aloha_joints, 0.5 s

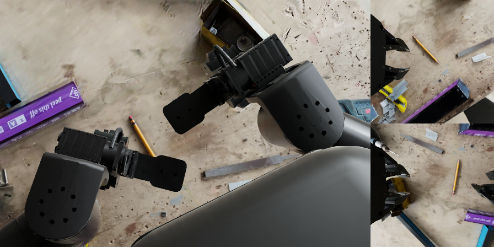R joints 3 -24 37 -119 80 32 90, 342 -133 104, 22 2 -98, 96 18 22, 43. L joints -32 42 -83 -117 -47 38 -78, 295 100 61, 4 0 -100, -78 62 -4, 45. Camera 162 20 898, 17 -8 -98, -41 -91 0
[-0.561, 0.726, -1.446, -2.035, -0.829, 0.666, -1.365, 0.42, 0.059, -0.422, 0.654, -2.073, 1.389, 0.565, 1.575, 0.40]

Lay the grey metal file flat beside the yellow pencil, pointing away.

[-0.281, 0.745, -1.323, -2.184, -0.963, 1.334, -1.342, 0.43, 0.386, -0.384, 0.670, -2.197, 1.493, 0.917, 1.573, 0.41]
